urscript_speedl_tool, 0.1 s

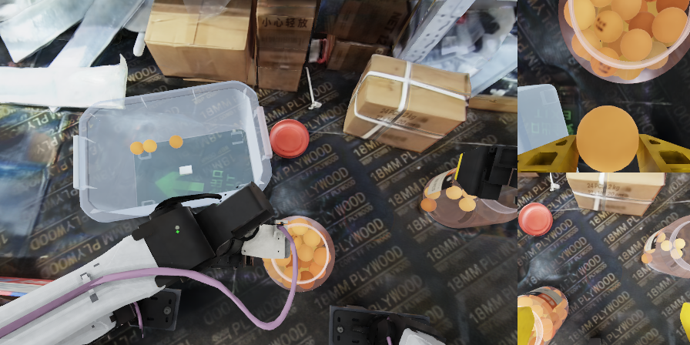R 333 363 102, 6 89 45, 99 -1 -12, 94. L -23 564 21, 31 95 2, -3 3 -100, 38. Camera 844, 0 96 27, 100 0 0

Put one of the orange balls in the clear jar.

speedl(in_tool([0.000, 0.000, 0.000, 0.00, 0.00, 0.00]), a=5) # right
rq_move(0) # right
speedl(in_tool([0.049, 0.035, 0.031, -0.02, 0.02, 0.00]), a=5) # left
rq_move(158) # left
